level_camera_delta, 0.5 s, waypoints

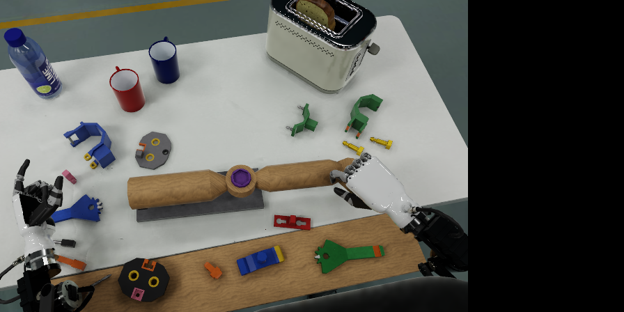R 209 768 333, -76 64 12, -47 -66 58, 11, tips -58 128 174, -66 166 193, -64 126 142, -82 132 131, -102 138 120. L -375 710 337, 33 -58 75, -80 25 55, 92, tips 17 99 181, 14 222 182, 28 136 142, 50 141 136, 71 145 129. Camera 867, 0 89 46, 100 0 0

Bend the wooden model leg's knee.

R496513503500500500497t500499500
